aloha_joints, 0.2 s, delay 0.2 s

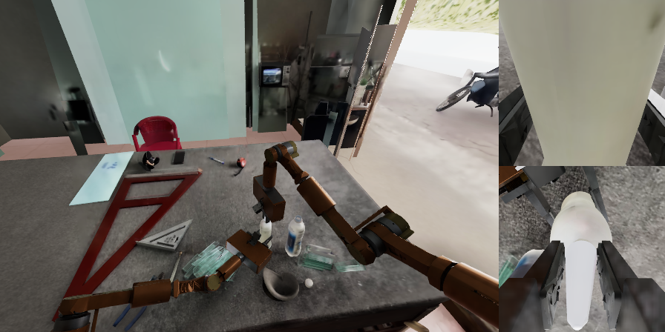R joints 165 -100 -101 -47 18 110 -80, 637 -56 173, 0 0 -100, 91 40 0, 16. L joints 49 95 -22 -53 80 31 -125, 636 -57 71, 76 -63 -17, -64 -77 0, 43. Base. Camera 117 4 785, 82 1 -58, 1 -100 0
[0.849, 1.665, -0.378, -0.917, 1.389, 0.538, -2.184, 0.52, 2.888, -1.740, -1.761, -0.816, 0.322, 1.928, -1.388, 0.19, 0.000, 0.000, 0.000]

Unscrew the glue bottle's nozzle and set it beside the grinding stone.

[0.850, 1.664, -0.371, -0.908, 1.399, 0.541, -2.198, 0.43, 2.889, -1.806, -1.568, -0.853, 0.106, 1.987, -1.482, 0.11, 0.000, 0.000, 0.000]
